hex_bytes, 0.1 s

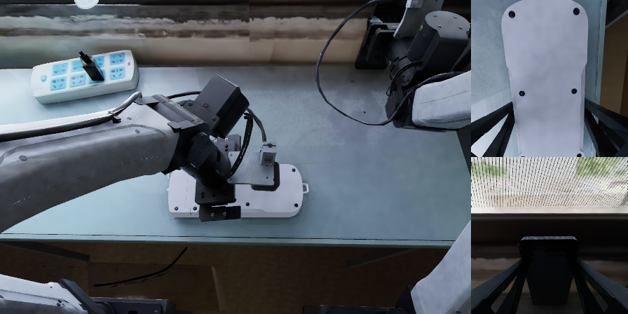R 282 440 486, 5 19 98, 100 0 -5, 71. L -27 527 180, 30 95 0, -1 0 -100, 98. Camera 557, -4 91 42, 100 5 0

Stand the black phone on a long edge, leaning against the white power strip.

80080080080080080057B8028027FB800800800000
